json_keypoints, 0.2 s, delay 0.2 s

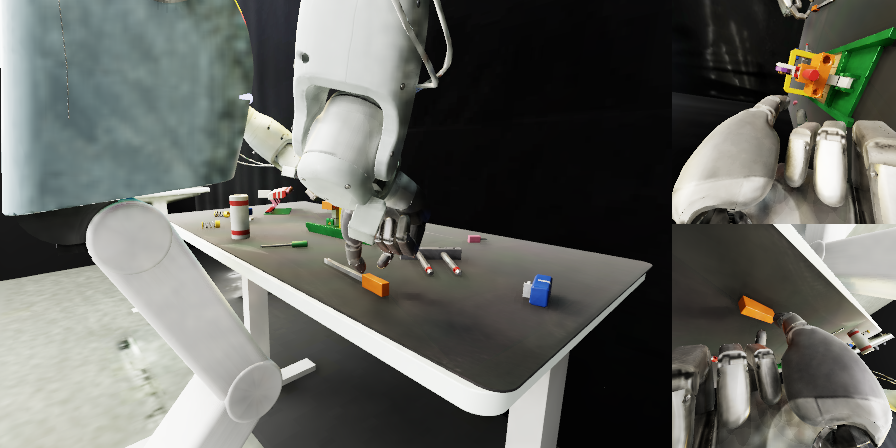R 229 -330 38, 7 29 -95, -98 21 -1, 24, tips -36 -79 201, -32 -108 200, -18 -75 101, 2 -78 93, 20 -85 82. L 509 83 110, -40 -91 -10, 50 -13 -86, 20, tips -44 86 194, -44 113 194, -21 77 100, 0 79 94, 18 86 83. Camera -139 -683 200, 63 75 -19, 77 -64 0
{"right": {"points": [220.0, -364.7, 152.4, 250.3, -334.2, 38.2, 207.4, -325.1, 37.7], "thumb": [-36.0, -79.5, 200.9], "index": [-32.1, -108.0, 200.0], "middle": [-17.5, -75.4, 101.5], "ring": [2.3, -77.6, 93.4], "little": [20.0, -84.8, 81.7]}, "left": {"points": [557.9, 192.2, 121.9, 519.3, 80.5, 93.2, 499.5, 85.6, 127.3], "thumb": [-43.9, 85.7, 193.6], "index": [-43.5, 113.3, 194.5], "middle": [-20.6, 77.5, 100.0], "ring": [-0.4, 79.2, 93.9], "little": [17.9, 86.0, 82.7]}}

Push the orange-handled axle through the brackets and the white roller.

{"right": {"points": [220.4, -362.6, 143.0, 250.2, -332.3, 28.8, 208.6, -323.3, 28.3], "thumb": [-36.5, -78.6, 201.3], "index": [-32.0, -107.6, 199.8], "ring": [2.3, -77.5, 93.5]}, "left": {"points": [557.7, 192.4, 121.9, 519.6, 80.6, 92.2, 498.9, 85.8, 128.0], "index": [-43.4, 112.9, 194.3]}}
